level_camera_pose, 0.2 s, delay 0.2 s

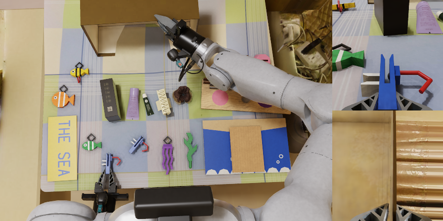R -25 877 466, -77 0 64, 0 -100 0, 3. L -187 1100 43, -1 32 95, 100 0 1, 12. Camera 1116, 0 98 22, 100 0 0
R494719367423500564500400500003 L453775261499532595600500501012

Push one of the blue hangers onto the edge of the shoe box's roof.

R494719367423500564500400500000 L453766261499532595600500501000
